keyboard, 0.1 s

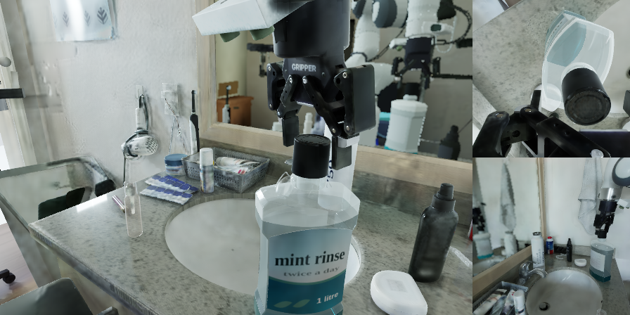R 91 114 340, 12 99 6, -43 0 90, 85. Camera 363, 0 33 94, 100 0 0

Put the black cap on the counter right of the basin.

> x41
